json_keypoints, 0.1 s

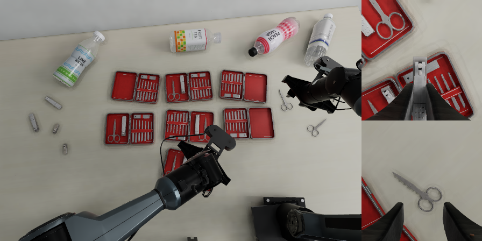R 351 -394 72, 19 -8 -98, -67 -74 -7, 42. L 185 -71 75, 13 -13 -98, -71 -71 0, 12. Camera 156 -4 702, 24 -1 -97, -9 -100 -1
{"right": {"points": [328.4, -384.8, 189.4, 371.6, -370.8, 74.1, 330.1, -416.9, 69.7]}, "left": {"points": [169.0, -56.1, 193.4, 173.3, -82.8, 75.3, 196.1, -59.9, 75.4]}}

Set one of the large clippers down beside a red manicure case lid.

{"right": {"points": [334.1, -425.6, 182.4, 376.1, -415.4, 66.1, 331.8, -460.1, 63.2]}, "left": {"points": [162.1, -95.6, 184.3, 170.4, -117.3, 66.1, 184.5, -103.1, 66.2]}}
